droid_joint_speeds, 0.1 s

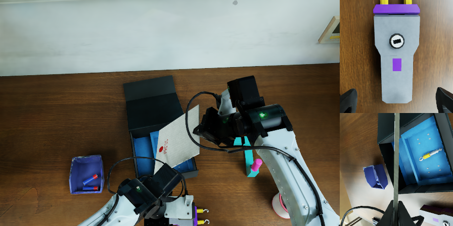R joints 12 97 92 -61 -32 38, 369 -82 253, 24 60 -76, -23 -73 -64, 3. L joints -46 89 58 -49 10 44, 188 12 97, -2 -24 -97, -100 2 2, 72. Camera 60 -7 941, 47 0 -88, -3 -100 -1

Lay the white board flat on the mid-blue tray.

[0.03, -0.01, -0.01, 0.02, 0.01, 0.02, 1.00, 0.00, 0.00, 0.00, 0.00, 0.00, 0.00, 0.30]
